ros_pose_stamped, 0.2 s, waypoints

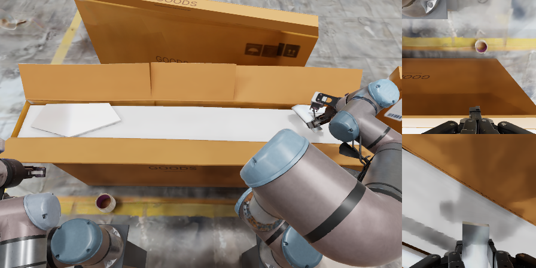R 442 -454 776, 31 18 -94, -51 86 0, 35. L 190 469 850, 42 0 -91, -1 100 0, 1. Camera -89 -29 1567, 51 1 -86, 2 -100 1
right_pose: {position: {x: 0.4423, y: -0.4537, z: 0.7757}, orientation: {x: -0.259, y: 0.949, z: 0.046, w: 0.174}}
right_gripper: {position: 0.0346}
left_pose: {position: {x: 0.1900, y: 0.4689, z: 0.8498}, orientation: {x: -0.004, y: 0.976, z: -0.001, w: 0.218}}
left_gripper: {position: 0.0007}

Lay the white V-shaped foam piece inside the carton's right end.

right_pose: {position: {x: 0.4480, y: -0.4755, z: 0.7229}, orientation: {x: -0.254, y: 0.947, z: 0.045, w: 0.193}}
right_gripper: {position: 0.0000}
left_gripper: {position: 0.0005}
